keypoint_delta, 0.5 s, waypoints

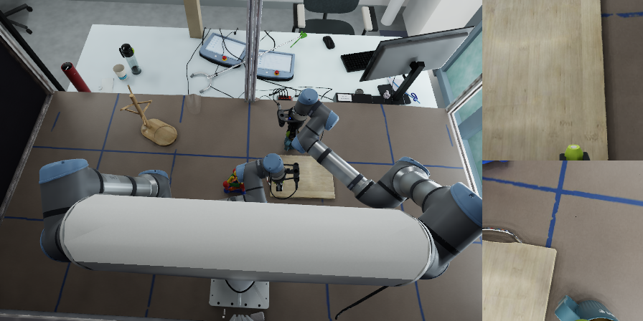R 257 1330 799, -11 99 -1, -12 -1 99, 33. L 200 1374 555, 22 97 14, -1 14 -99, 18. Camera 1489, 1 90 44, 100 -1 0

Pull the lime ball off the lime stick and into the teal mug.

R522517529524502535532502469 L543571493449504519451508485
